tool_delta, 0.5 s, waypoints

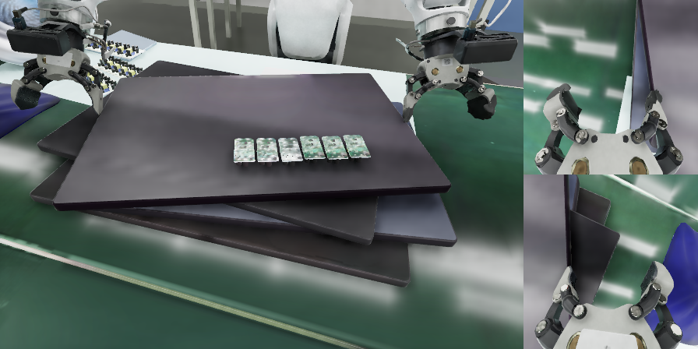R -350 303 470, -6 74 -67, -99 -14 -6, 119. L 325 306 461, 6 74 -67, -99 13 6, 118. Camera 364, 1 68 73, 100 -1 0

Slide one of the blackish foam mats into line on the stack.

R466496470493499510501 L525520519492501507502
